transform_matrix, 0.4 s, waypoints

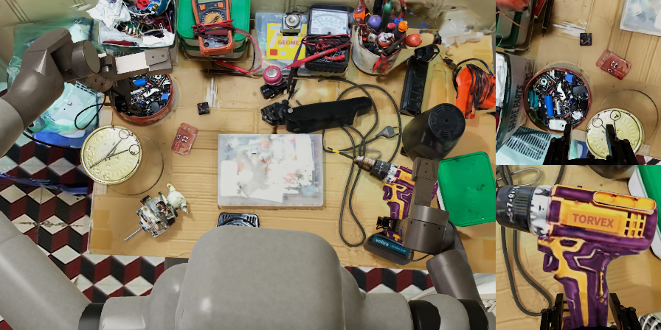R 204 -320 65, 15 -4 -99, -27 -96 0, 58. L 471 249 166, 5 -25 -97, -98 -18 0, 44. Camera 33 11 1409, 23 0 -97, -1 -100 0
right matrix: 0.951 -0.272 0.149 0.204 -0.269 -0.962 -0.039 -0.320 0.155 -0.003 -0.988 0.065; gripper: 0.058
left matrix: 0.172 -0.984 0.046 0.471 -0.951 -0.178 -0.252 0.249 0.256 0.000 -0.967 0.166; gripper: 0.044

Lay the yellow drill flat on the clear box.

right matrix: 0.948 -0.270 0.168 0.210 -0.266 -0.963 -0.047 -0.321 0.175 0.000 -0.985 0.076; gripper: 0.018
left matrix: 0.168 -0.985 0.047 0.471 -0.952 -0.174 -0.253 0.249 0.257 -0.003 -0.966 0.166
